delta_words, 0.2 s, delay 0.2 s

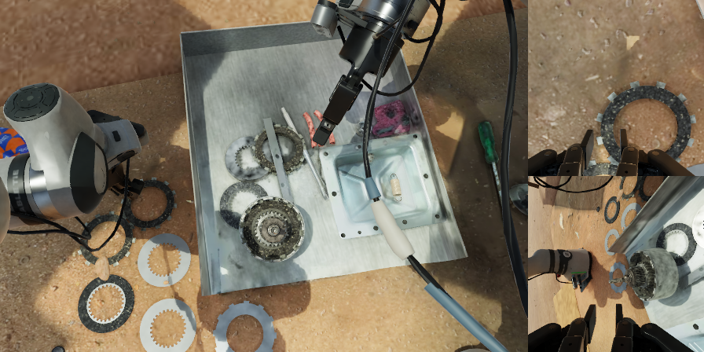R 92 520 275, -44 60 -67, 22 80 57, 25. L -300 754 260, 0 100 -1, 95 0 -32, 33. Camera 784, 0 93 37, 100 0 0

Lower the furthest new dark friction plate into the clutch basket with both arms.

R left 4 away 2 tipnear 1 ccw 1 tipleft 1 close 1 L down 6 away 1 tipaway 0 open 1
